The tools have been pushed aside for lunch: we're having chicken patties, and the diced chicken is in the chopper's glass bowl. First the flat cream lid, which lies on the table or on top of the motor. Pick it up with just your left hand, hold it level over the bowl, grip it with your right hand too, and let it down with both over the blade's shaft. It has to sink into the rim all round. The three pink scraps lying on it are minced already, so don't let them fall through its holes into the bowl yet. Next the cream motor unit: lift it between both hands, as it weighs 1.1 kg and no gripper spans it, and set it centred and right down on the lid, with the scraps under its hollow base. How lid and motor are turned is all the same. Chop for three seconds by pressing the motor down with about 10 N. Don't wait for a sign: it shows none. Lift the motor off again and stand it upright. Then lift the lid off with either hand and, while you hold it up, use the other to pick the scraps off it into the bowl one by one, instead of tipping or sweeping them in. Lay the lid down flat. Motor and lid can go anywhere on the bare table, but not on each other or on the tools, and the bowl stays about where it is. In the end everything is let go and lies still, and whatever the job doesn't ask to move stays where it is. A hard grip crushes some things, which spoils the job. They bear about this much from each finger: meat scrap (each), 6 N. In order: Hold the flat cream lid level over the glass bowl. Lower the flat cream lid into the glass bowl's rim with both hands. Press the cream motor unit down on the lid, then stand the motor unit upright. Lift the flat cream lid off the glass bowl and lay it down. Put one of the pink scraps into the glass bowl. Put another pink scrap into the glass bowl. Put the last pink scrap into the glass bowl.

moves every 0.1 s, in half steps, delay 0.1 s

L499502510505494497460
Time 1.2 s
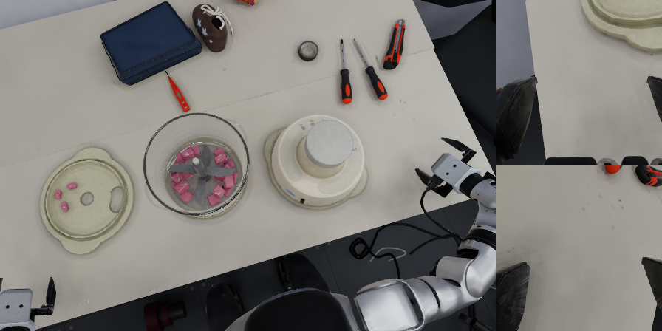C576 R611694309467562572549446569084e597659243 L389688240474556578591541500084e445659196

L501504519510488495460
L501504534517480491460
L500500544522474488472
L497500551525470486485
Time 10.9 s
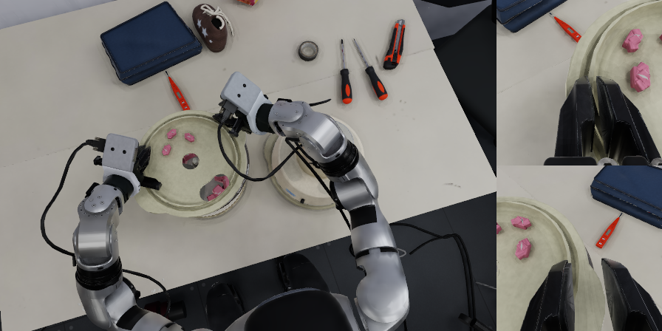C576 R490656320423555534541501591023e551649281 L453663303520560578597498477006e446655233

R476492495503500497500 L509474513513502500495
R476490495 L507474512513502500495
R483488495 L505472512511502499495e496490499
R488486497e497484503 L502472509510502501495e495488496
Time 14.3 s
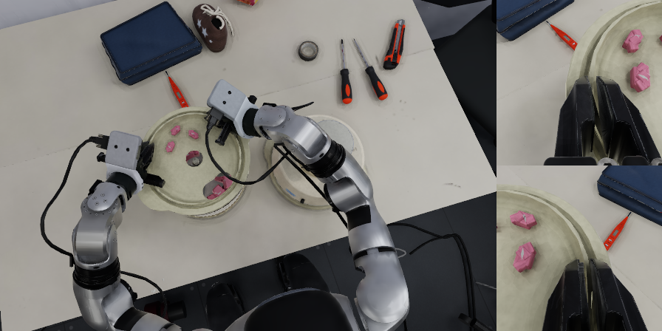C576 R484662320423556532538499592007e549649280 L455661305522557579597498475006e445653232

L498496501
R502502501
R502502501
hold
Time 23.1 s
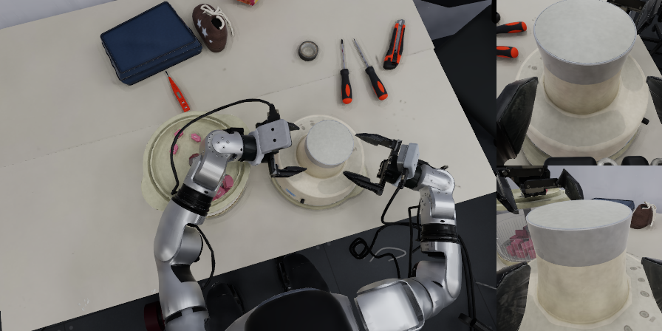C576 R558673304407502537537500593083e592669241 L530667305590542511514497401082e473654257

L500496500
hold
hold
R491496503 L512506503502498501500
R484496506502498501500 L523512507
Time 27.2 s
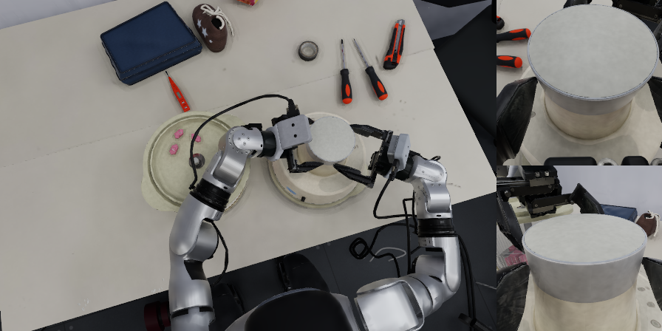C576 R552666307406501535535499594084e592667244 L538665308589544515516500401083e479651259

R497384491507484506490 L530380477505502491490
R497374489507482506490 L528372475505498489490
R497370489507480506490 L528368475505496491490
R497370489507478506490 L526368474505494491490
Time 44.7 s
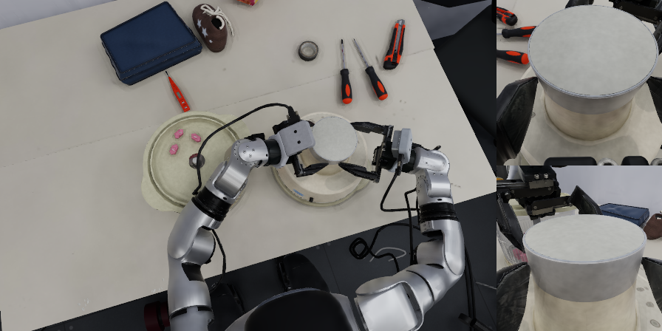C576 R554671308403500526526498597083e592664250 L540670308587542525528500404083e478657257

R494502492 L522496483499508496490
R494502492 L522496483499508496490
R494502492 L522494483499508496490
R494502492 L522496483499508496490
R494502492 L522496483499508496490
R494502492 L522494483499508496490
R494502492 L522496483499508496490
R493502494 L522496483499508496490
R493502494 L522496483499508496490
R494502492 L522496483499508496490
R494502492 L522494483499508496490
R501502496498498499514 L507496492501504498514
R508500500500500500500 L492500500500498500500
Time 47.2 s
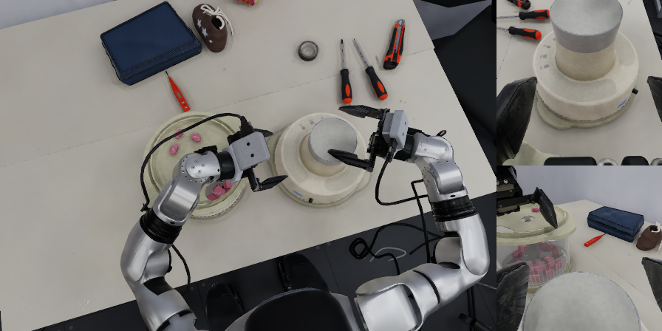C576 R544655311405509530529495595084e596654252 L516660299583547529532502405084e458654249

R444494519484514489500e493474525 L427488478494486505500
R442516520481516488500 L427488478494486505500
R439530524477516487500 L425488478494486505500
R436538525475516486500 L425486480494486507500
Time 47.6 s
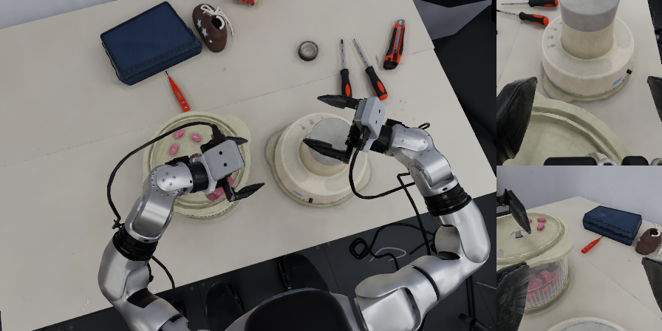C576 R532651314407515535535499594084e594650258 L504657294580550533537501407084e451651242

R437544523475518484500 L425486478493486504500
R436548521476518482500 L423488477493486504500
R438546519478518483500 L423488479493486504500
R437544515482516478460 L423486479494486505460
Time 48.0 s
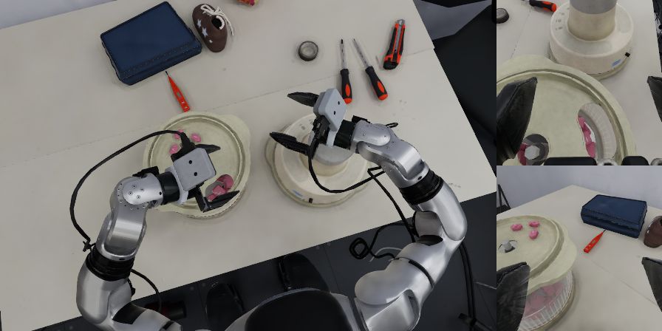C576 R518654317411524539542506591084e586652267 L493653289577553536542501409084e445647235

R438542513485516475460 L419484478494484505460
R442540512485516473460 L420486481494482505460
R447540509488516471472 L424486482494484505470
R456538508491514472485 L431488486495486503483
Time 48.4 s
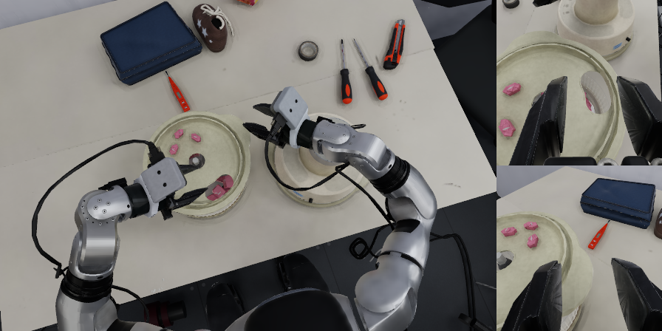C576 R504657318417537542548507588033e575652275 L481649285573556539546501411031e442643227

R464532508493512475495 L437492488495486503495
R472528509494512479500 L444496492495484503500
R485522508496510484500 L454500495495486503500
R489520509496508486500 L459500496495486503500
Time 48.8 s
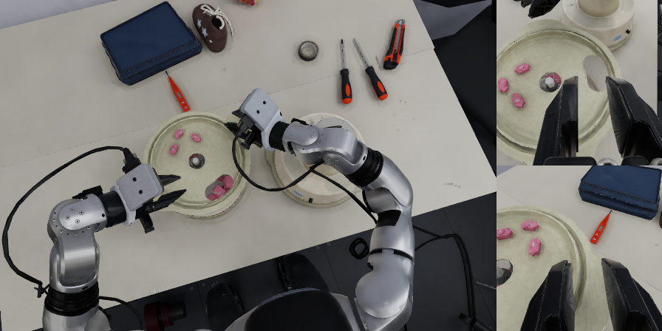C576 R496660317424547544552504586023e565651279 L474646282572557540548501412020e441640223

R491514510497508489500 L461502497495488503500
R489512507497506491500 L463502497495488503500
R494514507498506491500 L465502500496488501500
R492512506499506489500 L465504500496486501500
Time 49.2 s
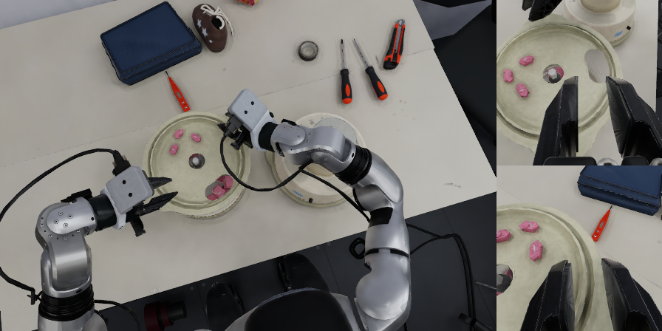C576 R492662318427551545553503584023e561650280 L471645281571558541549501413020e441639222

R492510506499506489500 L465504498495486503500
R491510508498506491500 L465504498495488503500
R500510508498506493500 L471506500496488501500
R504508507500504494500 L477508501496488501500e500488487
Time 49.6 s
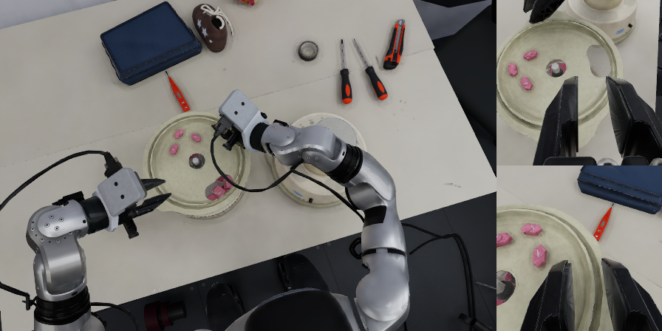C576 R490662317429553546555501584023e558649280 L469644280570558541550501414020e441638221

R508506507 L479508502496490501500e500488487
R507506506 L483508501494492498500
R507504506 L482512503494490498500
R508504509 L482510503494490498500
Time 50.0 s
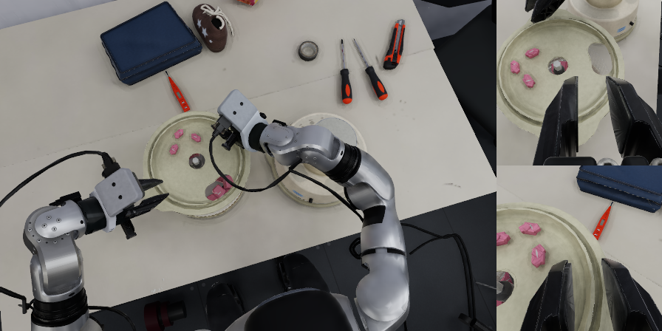C576 R490663318430554546555501584023e557649281 L468644280569559542551502414020e441637220

R507504506 L487506502496492499500
R503502505 L491502502
R503500503 L496502501
R503500503
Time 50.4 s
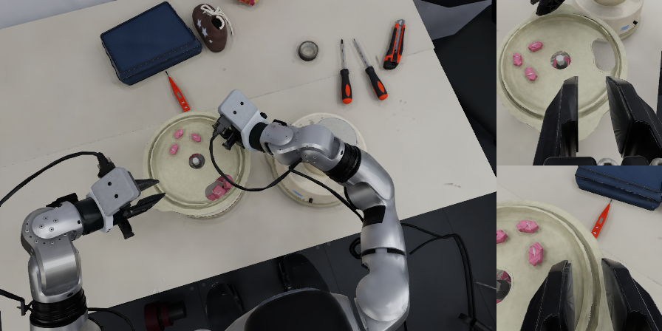C576 R490663318430555546555500583023e557649281 L466645280568559543554500416020e441637219

hold
hold
hold
R500506500
R500512500
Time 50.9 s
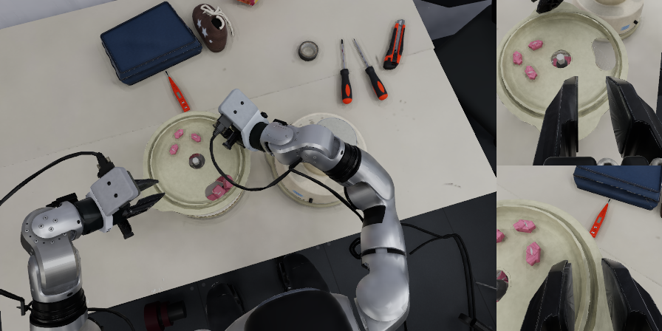C576 R490663318431555546556500583023e557649281 L466645280568559543554499416020e441637219

R499520502
R498526501
R498528499
R496530499
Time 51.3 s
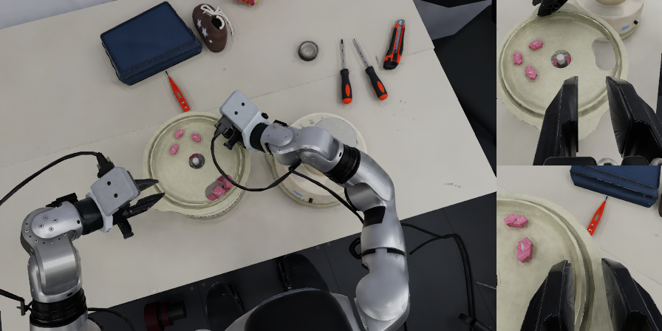C576 R491666319432555548557499582023e558650280 L466645280568559543554499416020e441637219

R495526496
R495520496 Le500490492
R495512496 Le500490492
R495508494
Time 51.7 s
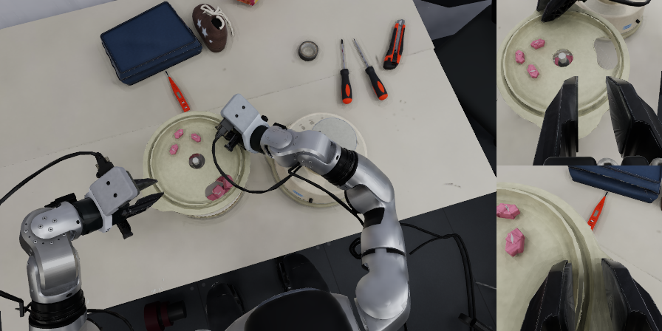C576 R491670320432555548557499582023e558652280 L465645280567560544555500416020e441636219

R495508494 L502504499
R498508493
R497508495
R497508495
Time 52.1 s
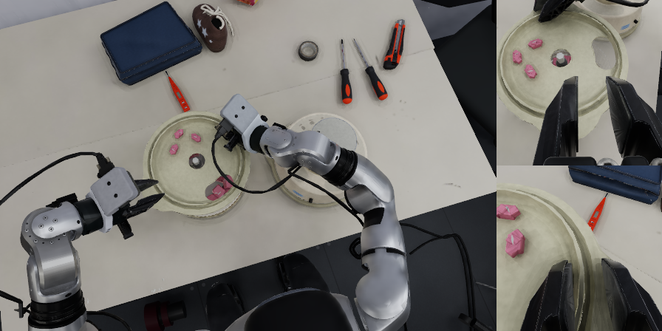C576 R491670320431555548557499582023e558653280 L466645280568560543554499416020e441635219

R497508495498498499477
R499508496498500499477
R502508499498500499491
R504508501499502498494
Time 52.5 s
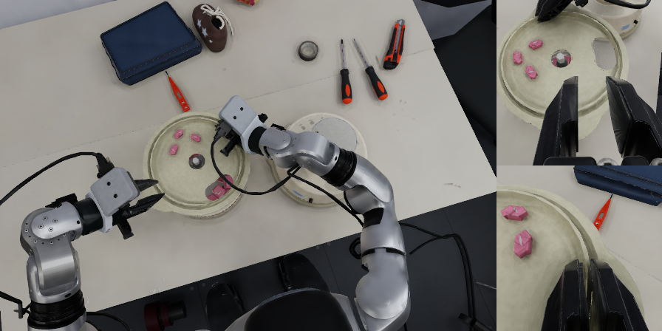C576 R490670319430554547555500583008e558653279 L466645280568560543554499416020e441635219

R504506501499502498494
R504506501499502498494
R504494501 L510502503
R504484499 L518504503498502501500
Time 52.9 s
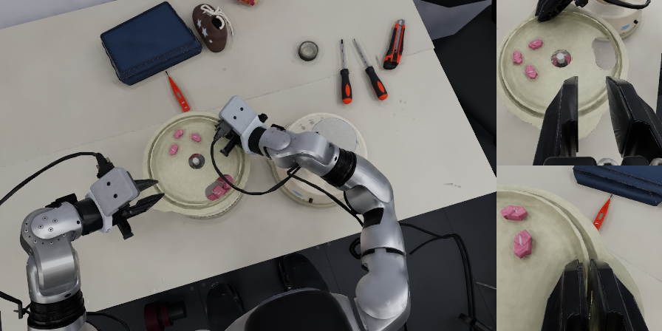C576 R490670319430554547556500583008e558653280 L466645280568560543554500416020e441635219

R502464499 L527506502495506503500
R502446501 L530508503493506502500
R501438498501494504494 L534512506493506502500
R501434498504490507494 L538512507493506504500
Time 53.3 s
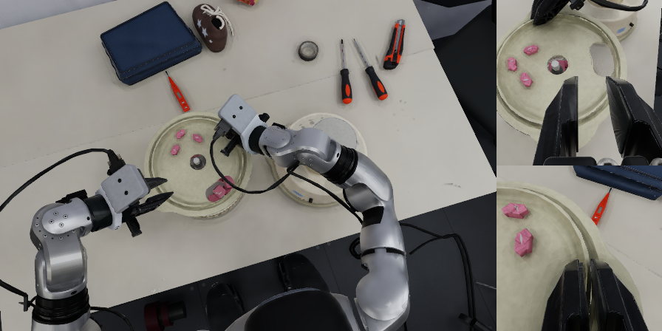C576 R491667318433558545555499583007e558650280 L470645281569560540552498414020e441635221

R505444491504480507494 L544512507492508506500
R508456486504472507494 L546514507491508508500
R510468480505466506495 L546516507491508508500
R502472471507458506495 L546518507491508508500
